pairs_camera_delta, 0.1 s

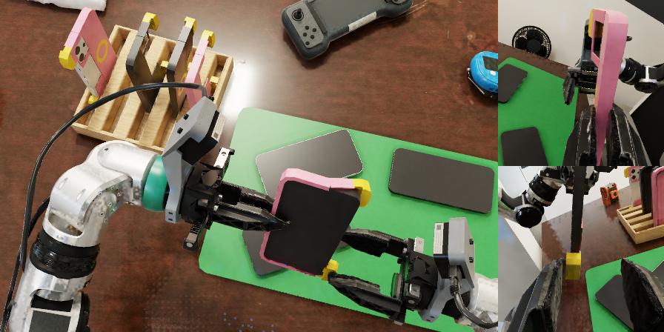R 106 102 551, -95 -30 9, 28 -71 64, 46. L 27 52 506, 96 27 -10, -27 71 -65, 10. Camera 705, 0 -32 -95

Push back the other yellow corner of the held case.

R: position x=+2 y=-12 z=+20 rotation rx=-0.6 ry=+0.4 rz=-0.5 grip=-1 | L: position x=+0 y=+0 z=+0 rotation rx=+0.2 ry=+0.0 rz=+0.1 grip=-10
